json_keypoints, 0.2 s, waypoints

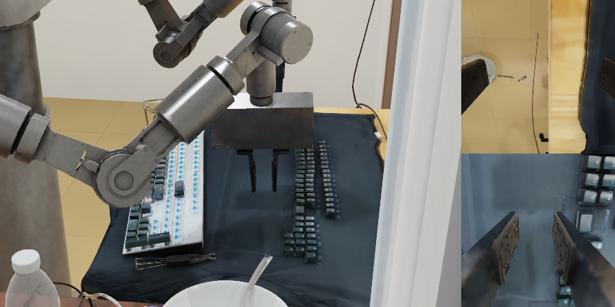R 486 -68 62, 3 19 -98, 100 7 4, 28. L 476 423 53, -1 0 -100, 2 -100 0, 94. Camera 573 -1208 713, -11 88 -46, 99 13 0
{"right": {"points": [482.6, -91.3, 179.3, 462.3, -70.2, 60.5, 509.7, -66.7, 62.6]}, "left": {"points": [476.9, 422.9, 173.2, 477.3, 365.9, 53.2, 475.4, 479.8, 53.2]}}

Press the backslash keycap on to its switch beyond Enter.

{"right": {"points": [537.0, -78.9, 175.0, 513.8, -73.6, 54.9, 561.5, -71.5, 55.3]}, "left": {"points": [475.8, 422.9, 171.2, 476.3, 366.0, 51.2, 474.4, 479.8, 51.2]}}
